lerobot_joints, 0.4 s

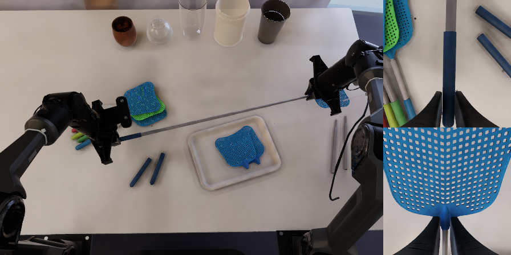R joints -11 117 -88 13 64 56, 411 -352 81, 10 16 -98, -96 -24 -14, 9. L joints -12 93 -56 -17 53 74, 281 189 88, 4 -21 -98, -97 -24 1, 13. Camera 2 -7 858, 38 -1 -93, -1 -100 0
{"right_j1.pos": -10.8, "right_j2.pos": 117.4, "right_j3.pos": -88.1, "right_j4.pos": 13.0, "right_j5.pos": 63.5, "right_j6.pos": 56.5, "right_grip.pos": 9, "left_j1.pos": -11.9, "left_j2.pos": 93.0, "left_j3.pos": -55.5, "left_j4.pos": -16.5, "left_j5.pos": 52.9, "left_j6.pos": 73.8, "left_grip.pos": 13}

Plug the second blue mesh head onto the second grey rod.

{"right_j1.pos": -9.0, "right_j2.pos": 116.8, "right_j3.pos": -87.4, "right_j4.pos": 12.6, "right_j5.pos": 63.0, "right_j6.pos": 58.2, "right_grip.pos": 0, "left_j1.pos": -14.1, "left_j2.pos": 93.7, "left_j3.pos": -56.5, "left_j4.pos": -16.3, "left_j5.pos": 52.8, "left_j6.pos": 71.5, "left_grip.pos": 0}
